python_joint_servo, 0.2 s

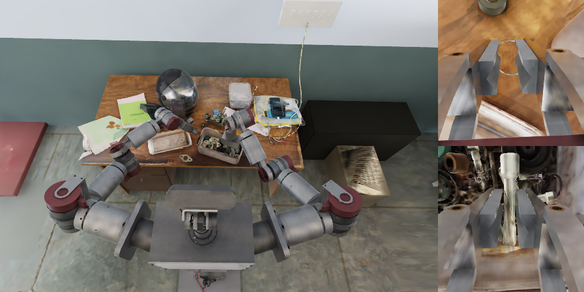R joints 163 -108 -83 -38 -17 103 47, 463 -115 56, 16 -8 -98, -37 -93 1, 12. L joints 18 94 -31 -28 -63 55 0, 605 86 30, 30 -40 -87, -68 -73 10, 14. Camera -179 -34 1234, 50 -1 -87, 1 -100 2
right.servo_j([2.849, -1.878, -1.452, -0.657, -0.290, 1.789, 0.828])
right.gripper.move(0.012)
left.servo_j([0.320, 1.638, -0.543, -0.490, -1.094, 0.966, 0.007])
left.gripper.move(0.014)

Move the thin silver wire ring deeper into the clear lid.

right.servo_j([2.849, -1.877, -1.453, -0.657, -0.287, 1.787, 0.830])
right.gripper.move(0.000)
left.servo_j([0.315, 1.658, -0.528, -0.459, -1.106, 0.956, 0.174])
left.gripper.move(0.015)
